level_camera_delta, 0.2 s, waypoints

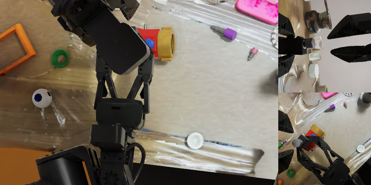R -221 705 175, -2 100 0, -78 -2 -63, 38. L -228 800 173, 4 10 99, 99 12 -5, 39. Camera 901, -25 96 9, 97 25 0

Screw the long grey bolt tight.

R496501499503496498501 L500500500500500500461
